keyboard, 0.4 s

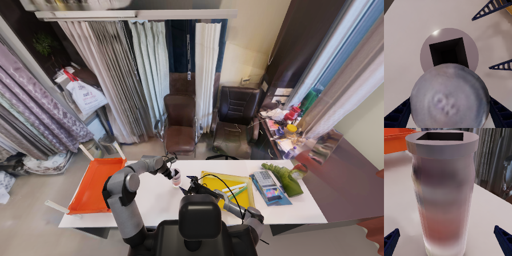R -49 1154 503, -83 18 53, 54 0 84, 103. L -153 1028 514, 29 93 23, 62 0 -79, 82. Camera 1302, 1 72 69, 100 -2 0

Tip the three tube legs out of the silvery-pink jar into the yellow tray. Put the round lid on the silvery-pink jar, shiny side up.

R> d26 r25 s16 L> s1 x41
